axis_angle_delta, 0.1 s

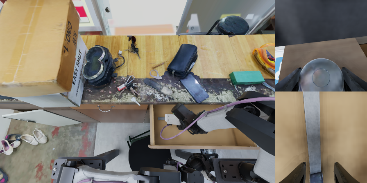R 238 -151 54, 29 -2 -96, 96 0 29, 35. L 44 -279 94, 43 -89 -13, 0 14 -99, 49. Camera 110 90 797, 37 1 -93, 1 -100 -1

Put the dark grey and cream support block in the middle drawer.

right position: -2.2 -1.1 7.1; rotation: -0.77 0.64 -0.06 3.6; gripper: 3.6
left position: -0.4 -0.1 0.1; rotation: 0.76 -0.06 -0.64 1.2; gripper: 3.0
